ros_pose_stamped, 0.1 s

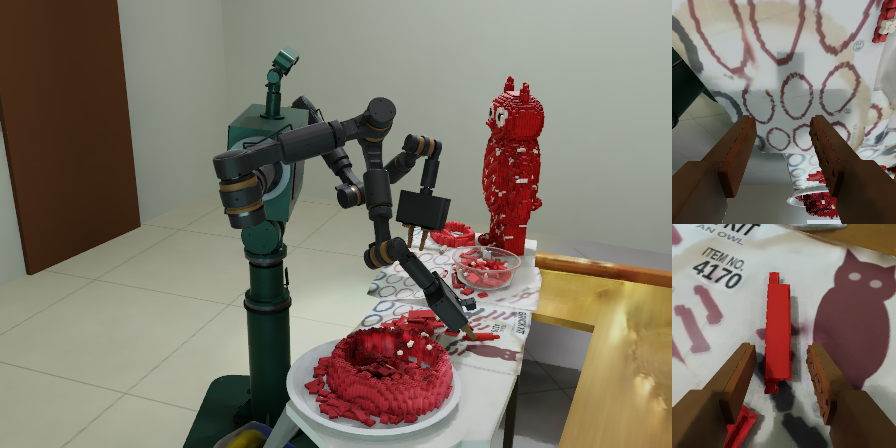R 553 -394 25, 64 6 -77, 11 -99 1, 29. L 436 -24 92, -17 -29 -94, 88 -48 -1, 30. Base. Camera 341 -1841 816, -7 94 -34, 100 7 0
right_pose: {position: {x: 0.5532, y: -0.3942, z: 0.0250}, orientation: {x: -0.938, y: -0.051, z: -0.341, w: 0.015}}
right_gripper: {position: 0.0286}
left_pose: {position: {x: 0.4357, y: -0.0235, z: 0.0922}, orientation: {x: 0.847, y: 0.504, z: -0.149, w: 0.082}}
left_gripper: {position: 0.0298}
base: {forward: 0.0000, left: 0.0000, turn_left: 0.000}

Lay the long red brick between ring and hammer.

right_pose: {position: {x: 0.5495, y: -0.3951, z: 0.0352}, orientation: {x: -0.938, y: -0.053, z: -0.341, w: 0.016}}
right_gripper: {position: 0.0353}
left_pose: {position: {x: 0.4357, y: -0.0235, z: 0.0920}, orientation: {x: 0.847, y: 0.503, z: -0.149, w: 0.082}}
left_gripper: {position: 0.0295}
base: {forward: -0.0001, left: 0.0000, turn_left: 0.001}
